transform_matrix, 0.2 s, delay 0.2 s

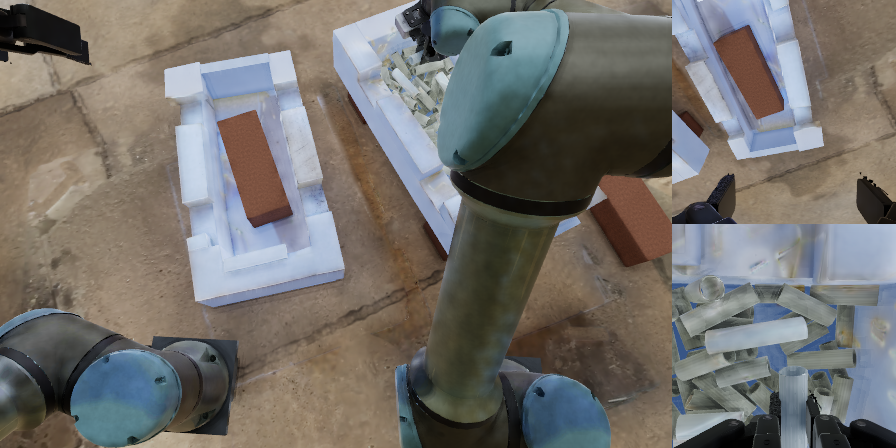R 736 -154 202, 17 1 -99, 85 50 15, 19. L 370 346 587, 47 1 -88, -2 100 0, 87. Camera 75 0 925, 31 3 -95, 5 -100 -2
right matrix: -0.494 0.852 0.172 0.736 0.866 0.500 0.006 -0.154 -0.081 0.152 -0.985 0.202; gripper: 0.019
left matrix: -0.884 -0.015 0.467 0.370 -0.013 1.000 0.008 0.346 -0.467 0.001 -0.884 0.587; gripper: 0.087

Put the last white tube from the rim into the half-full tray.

right matrix: -0.494 0.853 0.169 0.736 0.866 0.500 0.007 -0.155 -0.079 0.150 -0.986 0.175; gripper: 0.000
